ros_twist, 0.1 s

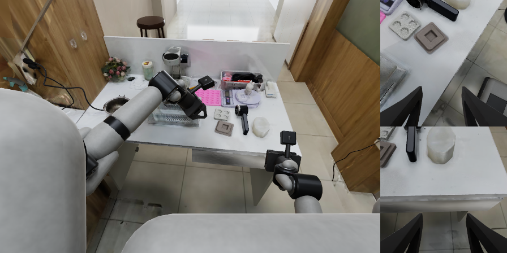R 468 -252 98, 81 -12 -58, -15 -99 0, 48. L 588 20 205, 27 -55 -79, -89 -45 1, 44. Base. Camera 62 58 679, 69 1 -72, 0 -100 -1

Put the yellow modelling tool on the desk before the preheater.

right_twist: {linear: {x: 0.000, y: 0.000, z: 0.000}, angular: {x: 0.00, y: 0.00, z: 0.00}}
right_gripper: {position: 0.048}
left_twist: {linear: {x: 0.000, y: 0.000, z: 0.000}, angular: {x: 0.00, y: 0.00, z: 0.00}}
left_gripper: {position: 0.044}
cmd_vel: {linear: {x: 0.049, y: -0.008}, angular: {z: 0.02}}
